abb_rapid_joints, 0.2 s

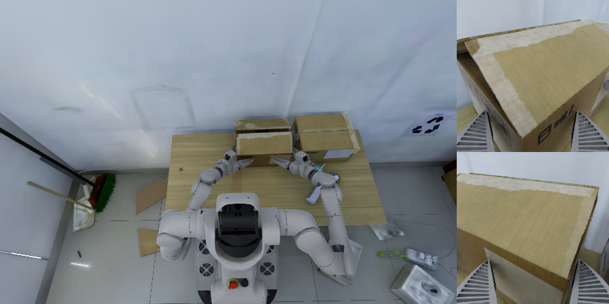R joints -86 -33 27 -129 26 -34 35, 479 -269 119, 75 46 -47, 52 -85 0, 120. L joints 65 12 22 -139 6 57 -21, 485 -51 115, 68 -56 -47, -64 -77 -1, 120. Camera -198 15 1373, 48 1 -87, -1 -100 -2
T_ROB_R: MoveAbsJ [-85.9,-32.7,27.2,-128.9,26.2,-34.0,35.1], vmax, fine, tool0;
T_ROB_R: g_MoveTo 119.7;
T_ROB_L: MoveAbsJ [64.9,12.2,21.6,-138.6,5.6,56.9,-21.2], vmax, fine, tool0;
T_ROB_L: g_MoveTo 119.9;

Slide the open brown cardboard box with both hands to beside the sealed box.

T_ROB_R: MoveAbsJ [-87.8,-32.5,30.3,-131.4,27.5,-35.4,35.8], vmax, fine, tool0;
T_ROB_R: g_MoveTo 118.8;
T_ROB_L: MoveAbsJ [65.9,12.8,21.1,-139.8,5.4,56.9,-21.3], vmax, fine, tool0;
T_ROB_L: g_MoveTo 119.1;
